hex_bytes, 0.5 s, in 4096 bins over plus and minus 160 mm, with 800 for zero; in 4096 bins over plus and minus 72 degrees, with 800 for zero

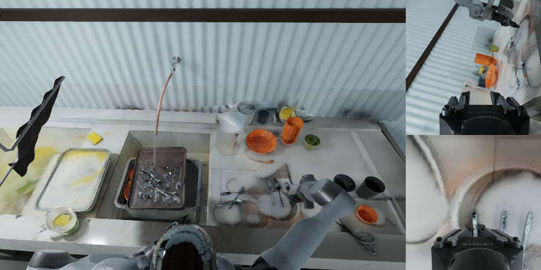R 519 1273 536, 0 99 14, -100 -1 4, 8. L -97 1088 379, 70 1 72, 18 97 -19, 41. Camera 1296, -1 76 65, 100 2 0

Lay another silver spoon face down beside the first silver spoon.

7B386C68680F80384CCE980880D8037FB80248395C
